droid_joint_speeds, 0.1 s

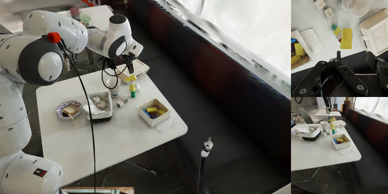R joints -12 18 -13 -107 12 143 42, 651 -275 250, 32 -7 -95, 92 28 28, 56. Camera -242 -365 904, 71 0 -70, 1 -100 0

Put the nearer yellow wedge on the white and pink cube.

done
